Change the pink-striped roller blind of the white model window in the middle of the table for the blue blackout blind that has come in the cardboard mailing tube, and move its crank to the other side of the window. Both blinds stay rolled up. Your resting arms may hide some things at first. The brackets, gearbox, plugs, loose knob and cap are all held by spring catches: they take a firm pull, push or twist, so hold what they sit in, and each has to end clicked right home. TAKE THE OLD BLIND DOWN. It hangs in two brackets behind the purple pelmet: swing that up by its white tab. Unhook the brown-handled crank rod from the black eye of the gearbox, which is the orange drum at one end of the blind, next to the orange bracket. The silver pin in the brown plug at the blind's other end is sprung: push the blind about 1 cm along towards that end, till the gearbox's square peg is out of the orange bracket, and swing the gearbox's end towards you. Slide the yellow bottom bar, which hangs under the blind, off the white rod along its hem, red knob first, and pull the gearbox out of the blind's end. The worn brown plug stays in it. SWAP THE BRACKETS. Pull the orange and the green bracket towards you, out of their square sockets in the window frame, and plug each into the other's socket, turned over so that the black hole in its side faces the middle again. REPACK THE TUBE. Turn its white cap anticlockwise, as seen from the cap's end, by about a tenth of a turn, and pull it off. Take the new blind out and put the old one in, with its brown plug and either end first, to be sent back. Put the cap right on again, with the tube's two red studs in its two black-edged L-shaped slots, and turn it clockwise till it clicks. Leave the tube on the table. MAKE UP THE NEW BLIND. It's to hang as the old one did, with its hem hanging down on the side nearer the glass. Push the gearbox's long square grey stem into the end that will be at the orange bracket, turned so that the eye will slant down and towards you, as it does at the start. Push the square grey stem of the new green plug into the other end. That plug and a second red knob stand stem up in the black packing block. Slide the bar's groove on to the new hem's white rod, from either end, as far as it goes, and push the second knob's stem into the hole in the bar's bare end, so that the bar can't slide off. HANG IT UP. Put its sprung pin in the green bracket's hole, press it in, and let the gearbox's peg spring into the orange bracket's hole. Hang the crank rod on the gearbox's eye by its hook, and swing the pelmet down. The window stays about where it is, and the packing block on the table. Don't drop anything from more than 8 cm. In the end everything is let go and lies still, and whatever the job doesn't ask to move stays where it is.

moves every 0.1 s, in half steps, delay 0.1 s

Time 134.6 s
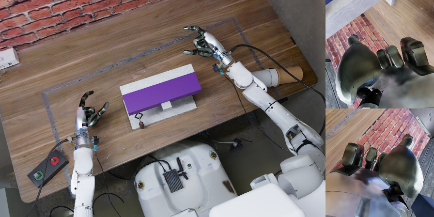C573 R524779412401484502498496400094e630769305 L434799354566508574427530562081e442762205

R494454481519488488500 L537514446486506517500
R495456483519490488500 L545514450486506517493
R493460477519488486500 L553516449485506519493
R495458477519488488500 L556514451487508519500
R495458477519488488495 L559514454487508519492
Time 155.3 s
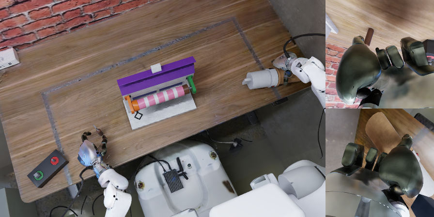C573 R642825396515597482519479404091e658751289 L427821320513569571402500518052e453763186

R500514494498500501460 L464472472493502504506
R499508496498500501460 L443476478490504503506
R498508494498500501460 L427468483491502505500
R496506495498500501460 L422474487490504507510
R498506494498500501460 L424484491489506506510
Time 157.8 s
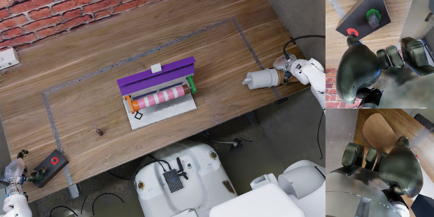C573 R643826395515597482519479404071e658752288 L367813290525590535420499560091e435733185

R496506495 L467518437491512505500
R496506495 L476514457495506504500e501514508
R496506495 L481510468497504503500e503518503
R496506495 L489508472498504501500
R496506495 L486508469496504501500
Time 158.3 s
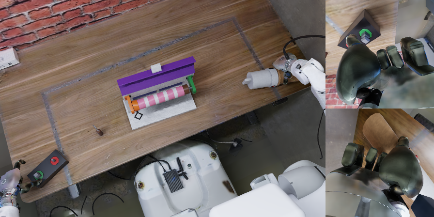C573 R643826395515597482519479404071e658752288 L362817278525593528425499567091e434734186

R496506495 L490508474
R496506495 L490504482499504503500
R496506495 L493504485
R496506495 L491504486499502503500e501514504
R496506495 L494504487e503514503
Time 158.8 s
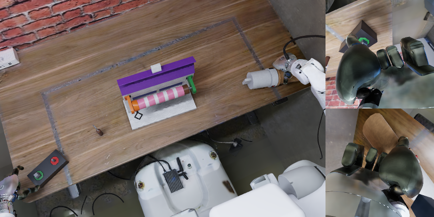C573 R643826395515597482519479404071e658752288 L360819272524594526428500569091e434735188

R496506495 L493500492500502500500
R498506494 L493500490
R496506495 L494500494
R496506495
R496506495
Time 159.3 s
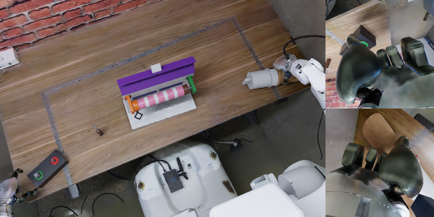C573 R643826395515597482519479404071e658751288 L359820270524594525428500570091e434736189

R496506495
R496506495
R496506495
R496506495
R496506495
R496476495 L503516503
R496448495 L508532506
R494436506500496515490 L513540508
R490444509502494525490 L513542508
R494460508497494530490 L511542509
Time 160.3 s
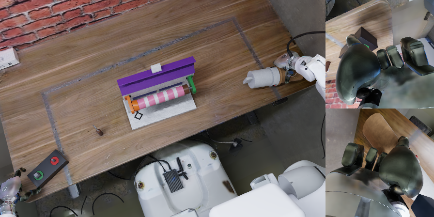C573 R641819394509597480522478405071e660749289 L361825272524594524429500570091e434738190

R487468506494492533490 L511542509500498500500
R487470511494490535490 L506526505500498500460e508518499
R484474509494490535490 L507510502500498500460
R482476508492492534490 L501498504502498499460
R477478505490494535490 L503500501502500499460
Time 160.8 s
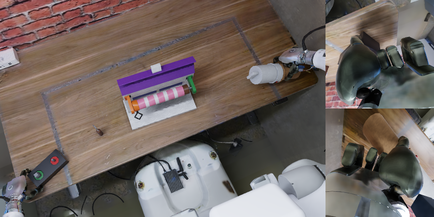C573 R637812394481594473537481409071e659745295 L362831273523594524428500569069e435742191

R474478504491498537490 L502500499499500498460
R470480503491500537490 L501500502
R465480501490504535490
R460478500492510534490
R455480498492514534490 L507494502500502500490
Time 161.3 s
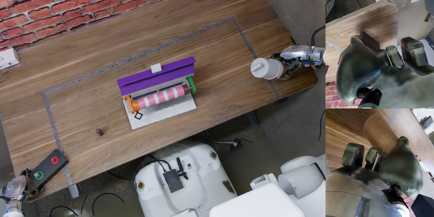C573 R629807394453581464542485410071e655744304 L362831273524594524428500569069e435742191

R454480494491518532490 L516488503500504500490
R453480490492524528490 L542488512500512500490
R451478486493526525490 L559490521502518499490
R469484489496514514490e522504449 L541492516502514499490
R471486488499516509490e523500447 L541494516503514501490
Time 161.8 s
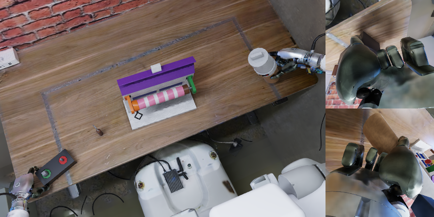C573 R618803392429564470528486405071e657750293 L371830275526594522434501575069e436740188

R463484491497526511490 L553494521501518502490
R467490483497518509490 L550492520502514499490
R467490483500520506490 L550494518502514499490
R461484489500528506490 L559494521503518501490
R467488483499520504490 L550494520502516499490
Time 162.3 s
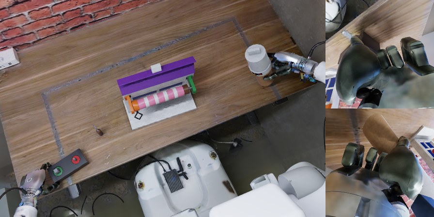C573 R611802389420558484509484402071e661752279 L383830279528594518445501583069e437739186

R465488484501520504490 L550494520502514499490
R458488486504528505490 L557496522500516500490
R461490483502520506490 L553494521502514499490
R458492482506518506490 L550494520502512499490
R453494484509526508490 L560496523502514499490
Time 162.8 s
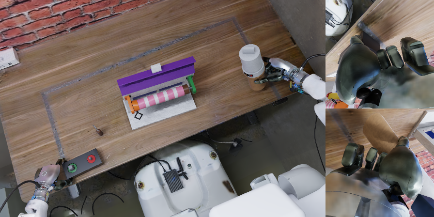C573 R602801386416555504486486402071e659757263 L398830283531594514457501590069e437739184

R453500477507520508490 L553496521502512499490
R449500478509516508490 L553496521500508500490
R450504480511522509490 L562498522500506500490
R448504477509518508490 L560496523502508499490
R448508477511516509490 L557496522502506499490
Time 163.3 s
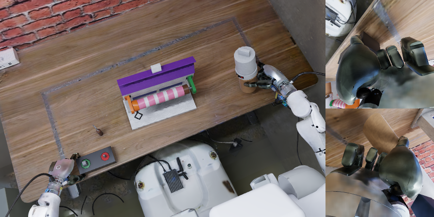C573 R593802382416549523469491405071e653763251 L411830288532594512464500593069e439739182

R448508481516520510490 L562498524
R449514478509518510490 L564498524499504498490
R447512479510516512490 L564496524
R448510483514518512490 L565498527
R450514480512516513490 L565498526
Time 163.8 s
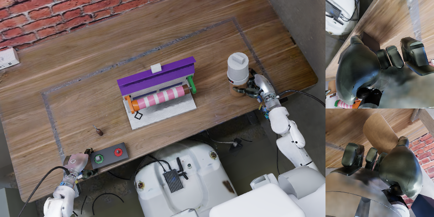C573 R583806378419540543453499412071e643769241 L425830294532594511466501594069e441740179

R450518482511516515490 L567498525
R451522484511520515490 L569498526
R453520485509518514490 L567496527e513520496
R451518486507516517490e454516487 L567496527e513522500
R455518489508518518490e449518491 L567494533
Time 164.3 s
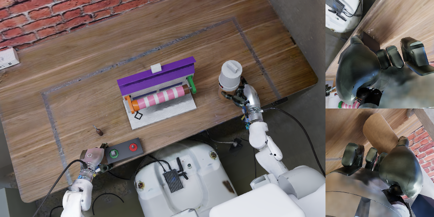C573 R573811374424526560439501421071e630773234 L440830299532594510466501594069e443743178

R457518489505516517490 L566494529
R473508494503508510490 L568494529
R490496501 L569496531
R499492504 L566494529
R499492504 L568494529
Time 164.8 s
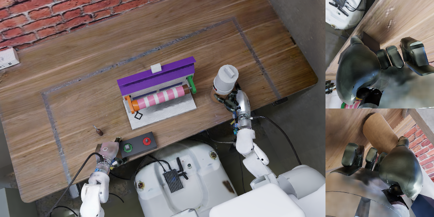C573 R566815372428519566432498427071e623776232 L456830306532594510466501594069e445748181

R499492504 L570496530
R499494504 L568494529
R501496502 L568494529
L571494532
L568494529
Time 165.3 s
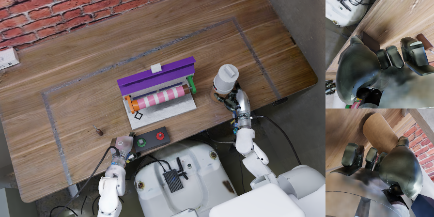C573 R566814373428518567432498427071e623776232 L472831313531595510466501594069e447756186

L570494528
L571494532
L570492530
L572492529
L571492532
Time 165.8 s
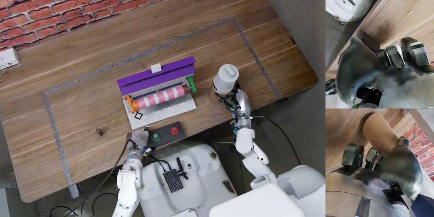C573 R566814373428518567432498427071e623776232 L486831318531594510466501594069e451765192

L569492531
L555494522
L540498519
L530502516
L530502514
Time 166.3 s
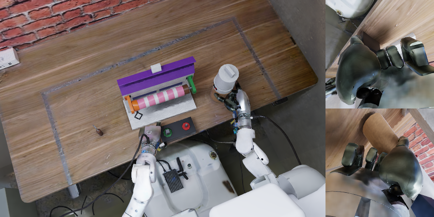C573 R566814373428518567432498427071e623776232 L498831323532594510467501594069e457773198

L518502509502500499529
L509500503502500499529
L503500501500500500521
hold
hold
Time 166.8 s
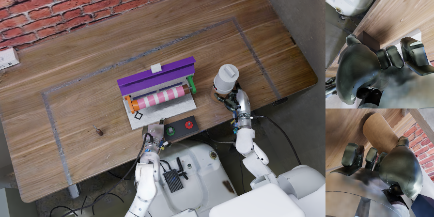C573 R566814373428518567432498427071e623776232 L501831325532594512467500594091e459774199

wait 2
L490474495
L481444492
L480456498
L485456499503504501500
L489442491501510502500
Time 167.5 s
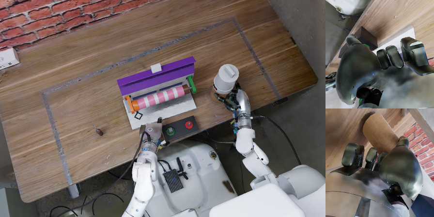C573 R566814373428518567432498427071e623776232 L499823324533594511467500594092e457773199

L485444499504508505500
L502448508504512507500
L522442510505518509500
L530430516509522508500
L535434518509522508494e473492546
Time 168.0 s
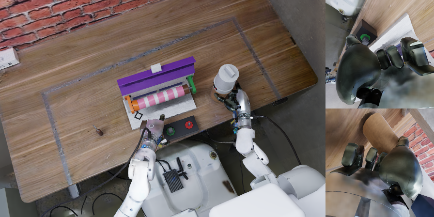C573 R566814373428518567432498427071e623776232 L501809324530595510478497598092e451770203

L536438522507522508494e478498555
L541438523507522508500
L526458517506512505500
L527460519506512505493
L538454521504518507493
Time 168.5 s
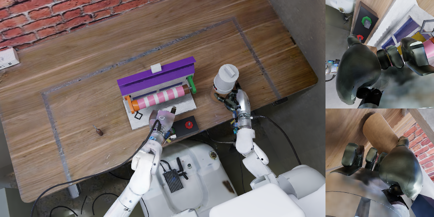C573 R566814373428518567432498427071e623776232 L509796328526596510494492599086e448770214

L545440530506522506500
L528460521505514503500
L524464524506512505493
L535460524504518507493
L546444532506522506500
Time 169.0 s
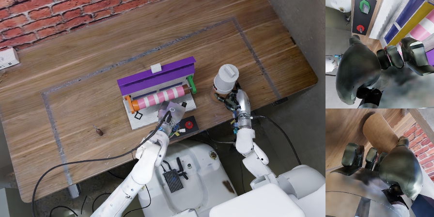C573 R566814373428518567432498427071e623776232 L518786333523597509509489599076e447771228

L526462523503512503500e487482559
L525464526503512503493e484474562
L533460530502518508493
L541448537504522507500
L526464528505514503500
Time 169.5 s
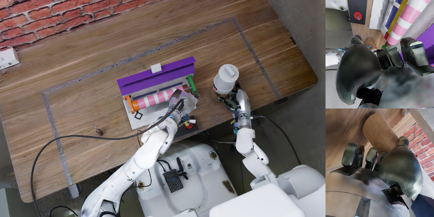C573 R566814373428518567432498427071e623776232 L527776339520598507525488596067e447767246

L522468529504514505492e487462559
L536464533502520506492e489448577
L540450546504522507500
L522466531504514505500
L522470531502514506491
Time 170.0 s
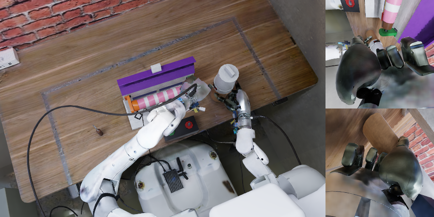C573 R566814373428518567432498427071e623776232 L535767347518598506540487591059e447757263

L535468537500520506491e501438569
L540460546502522506500e503426575
L535462552502524508491
L542466552501528508491
L534470546500522506500
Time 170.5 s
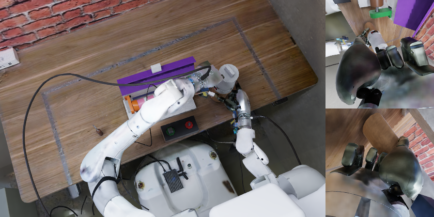C573 R567814373428518567432498427071e623776232 L546759357514599502560490579041e451743280

L536476547501522508500
L544482553501528508500e545420563
L534486542500522506500e536432547
L525494538501518510500
L534500535501520508500
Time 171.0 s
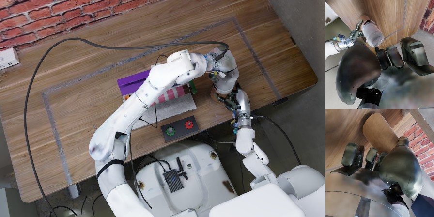C573 R567814373428518567432498427071e623776232 L555755366508600500574494567041e460729293

L538500532500520506500
L519500521499512504500
L514502517499510504500
L518504515501510504500
L519502513501510504500
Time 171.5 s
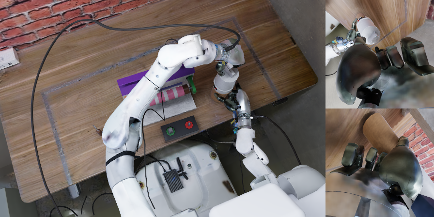C573 R567814373428518567432498427071e623776232 L561756372504600499583497556041e471719300

L514502512501508504500
L512502511501508502500
L511502509501508502500
L509502510501506504500
L512502511501506502500
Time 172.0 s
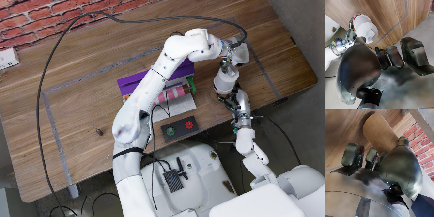C573 R567814373428518567432498427071e623776232 L565756375501600500587499549041e478714302

L508500506
hold
hold
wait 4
R500508500
R501516497503500501490
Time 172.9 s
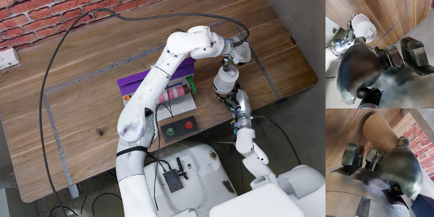C573 R566814373428517567432498427071e623776232 L566757376500600500588500547041e482712303

R501524497
R501526497503500501490
R500514500 L500520500500502500500
R500510500 L499540498
R500504500 L498554494499502503500
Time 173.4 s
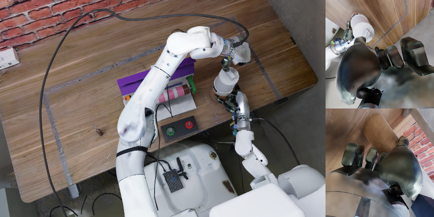C573 R567817373428515567432499427071e622776233 L566758376501600501589499546041e482712303

R500504500 L498550494
R500504500 L499532496498502501500
R500504500 L497528499
R500504500 L498528501
R501504497 L501528497
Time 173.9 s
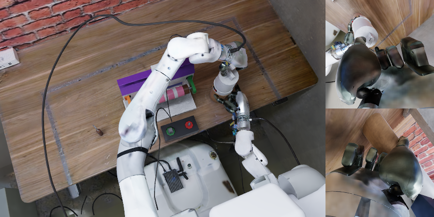C573 R567817373428515567432499427071e622776233 L566767376500600500589500545041e482716302

R501504497 L501518497
R501504497 L499514498
R501504497 L499516498
L499520498
L498520501
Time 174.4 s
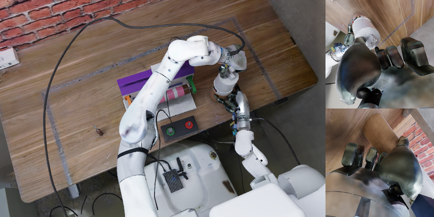C573 R567817373428515567432499427071e622776233 L566771375500600500589500545041e482718302

L498518501e496500499
L498514501
L494506502501500502460
L494502502500500500460
L494502502500500500493
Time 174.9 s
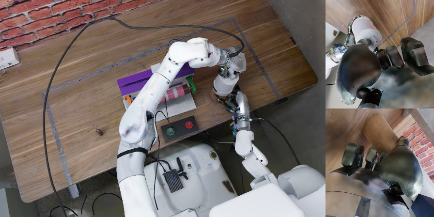C573 R567817373428515567432499427071e622776233 L566774375500600500590500544009e482718302

L494502502500498500493
L494502502501498502493
L497502503
L497502503
L496502501
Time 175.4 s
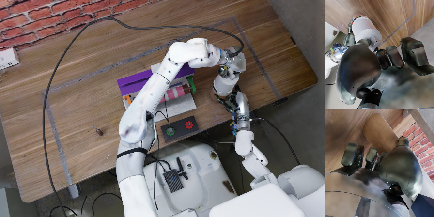C573 R567817373427515567432499427071e623776233 L566774375500600500589500545009e482718302

hold
hold
hold
hold
L498502501500484500493
L498502501500468500493
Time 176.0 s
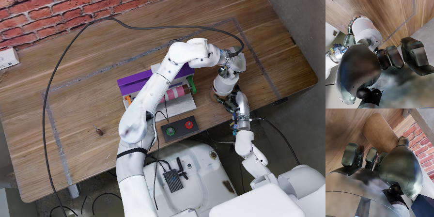C573 R566817372427515567432499427071e623776233 L566774375499600500587501549009e480720301

L503500497499464498493
L505500494499464498493
L506500494499464498493
L508500491499464498493
L508502491501464497493
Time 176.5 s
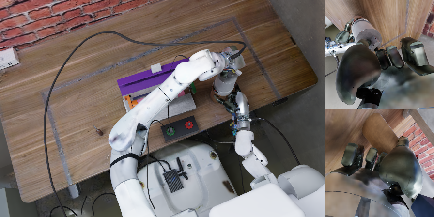C573 R566817372427515567432499427071e623776233 L565774376498600500567501574009e473730298

L510502493501466496493
L512502492499466496493
L510502491497464499494
L510502491499464498494
L512502492499466498494
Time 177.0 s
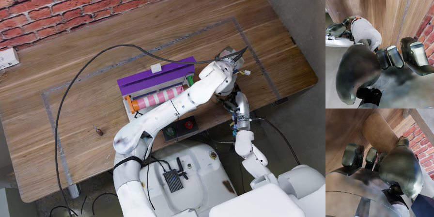C573 R566817372427515567432499427071e623776233 L564774376499600500538500592009e476737296

L514502491499482498494e517492507
L514502491e502486506
L509502495
L509502495
L509502495
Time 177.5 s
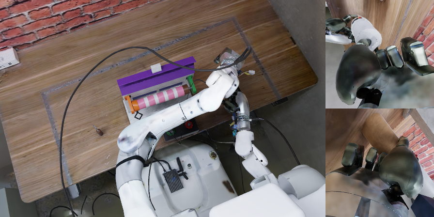C573 R566817372427515567432499427071e623776233 L565774376499600500527500596009e478737296

L507500496
L507500496
L505500496
L505500496
L504500499
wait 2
L502494499
L502488499
L502486499
L502482499e494474508
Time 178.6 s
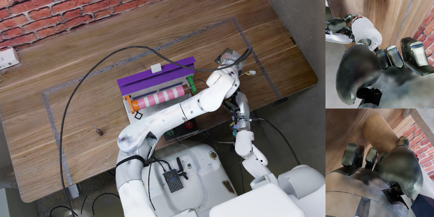C573 R567817372427515567432499427071e623776233 L565774375499600500527500596009e478736297

L502480499e491468511
L497480505
L497482505
L497480505
L495482506e492472507
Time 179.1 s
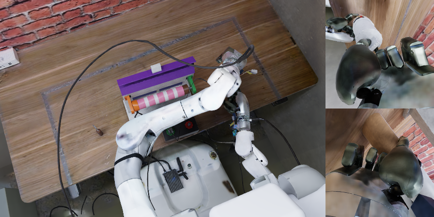C573 R567817372427515567432499427071e623776233 L566771375500600499528501596009e477732298

L497486505e492474507
L495490506
L495492506
L495494506
L495494506
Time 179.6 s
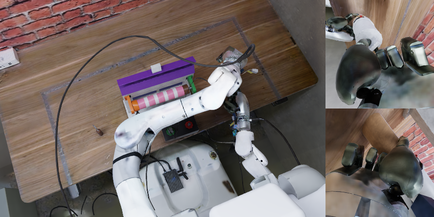C573 R567817372427515567432499427071e623776233 L566769375500600499528501596009e477728299

L495494506
L497496505
L497496503
L497498503
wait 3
L499470503
L501440502
L504446501
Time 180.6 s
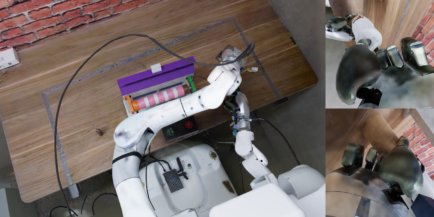C573 R567817372427515567432499427071e623776233 L565766375499600500527501596009e476726299

R501500502499502498528 L508446498e499448511
R501500502499502498528 L506442492e497436511
R501500502500500500520 L501448502
R510484491 L480466517504500501494
R526486477 L460478527504498499494
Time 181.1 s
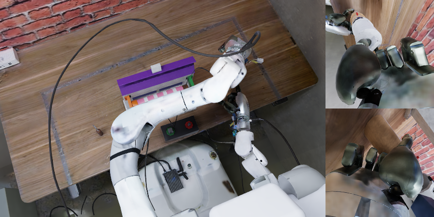C573 R567818372428516567432499427092e623776232 L565752376500600501527499596009e475716301

R534486468 L448472540508496498494e460470494
R533484471 L446480540508498499494e457472491
R531484471 L439488540509498503494
R531484471499498498500 L440498536507498502494
R521488481 L461502523
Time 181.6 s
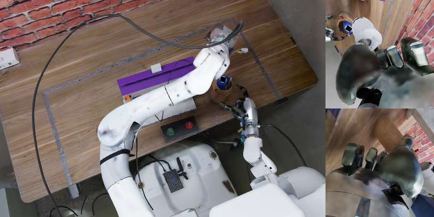C573 R575817364428516567432499427093e628770226 L551747386500600508525492597009e466712299

R512470498500492494500 L461500521506498498494
R505452509499486490500 L453500525508498499494
R507438515500484487500 L439502532508494499494
R505456509499488492500 L462502518
R501452516499490490489 L461502515504498501494
